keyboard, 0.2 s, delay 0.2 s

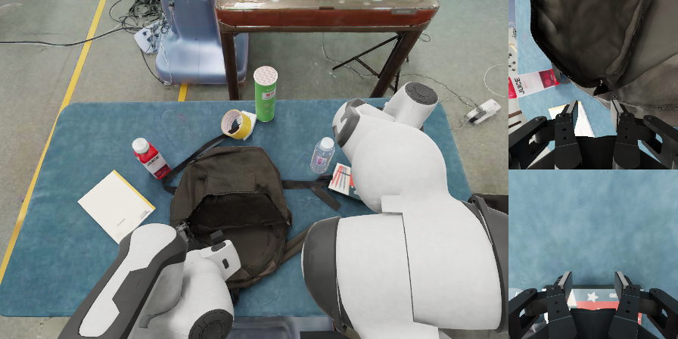R 336 808 377, -1 100 0, 91 1 -41, 50. L -183 724 122, -34 77 54, 30 64 -71, 40. Camera 861, -2 92 39, 100 2 0

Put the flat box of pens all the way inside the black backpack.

R> f10 x1 L> x1
